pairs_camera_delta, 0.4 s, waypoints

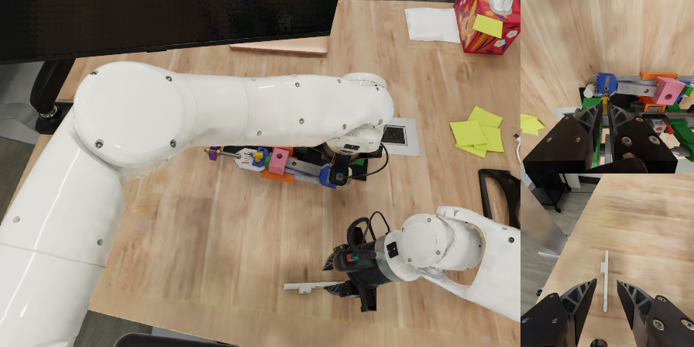R 141 205 707, -50 43 75, -6 -88 46, 32. L 160 -35 759, 7 22 97, -98 -19 11, 6. Camera 802, 0 -47 -88

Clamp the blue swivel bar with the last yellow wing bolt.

R: position x=+0 y=+1 z=+0 rotation rx=+0.0 ry=+0.0 rz=-0.2 grip=+1 | L: position x=-1 y=+4 z=+3 rotation rx=+0.0 ry=+0.3 rz=+0.2 grip=-6
